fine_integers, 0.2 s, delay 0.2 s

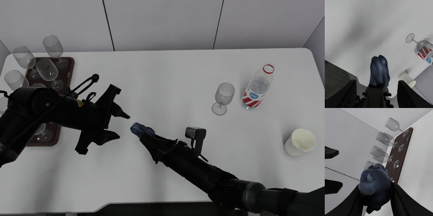R 255 37 218, 61 79 -12, 33 -39 -86, 28. L 268 106 272, 20 -51 -84, 72 -50 48, 45. Camera -4 1 866, 47 0 -88, 0 -100 0
25549,3734,21820,-17714,1174,-8707,2829,26828,10590,27176,23152,10966,-509,4533

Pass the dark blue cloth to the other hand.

25548,3735,21817,-17703,1175,-8706,0,26998,10735,27262,23167,10979,-420,4514
